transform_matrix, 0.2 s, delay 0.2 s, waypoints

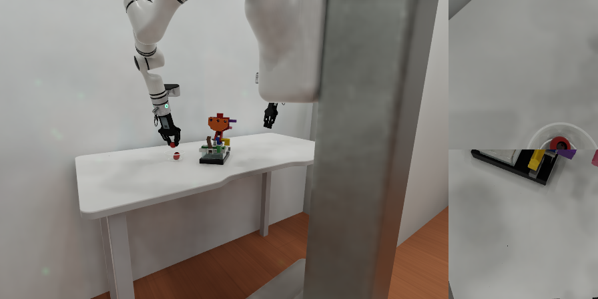R 290 -203 129, 7 20 -98, 92 -38 -1, 33. L 437 193 72, 23 -33 -92, -83 -57 -1, 25. Camera -428 576 273, 78 -58 -24, -60 -80 0
right matrix: 0.375 0.924 0.070 0.290 0.902 -0.381 0.205 -0.203 0.216 -0.014 -0.976 0.129; gripper: 0.033
left matrix: 0.516 -0.825 0.230 0.437 -0.757 -0.565 -0.327 0.193 0.400 -0.005 -0.917 0.072; gripper: 0.025

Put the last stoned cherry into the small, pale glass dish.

right matrix: 0.375 0.925 0.069 0.290 0.902 -0.381 0.204 -0.203 0.215 -0.014 -0.977 0.129; gripper: 0.034
left matrix: 0.510 -0.830 0.225 0.445 -0.761 -0.558 -0.332 0.199 0.402 -0.002 -0.916 0.065; gripper: 0.023
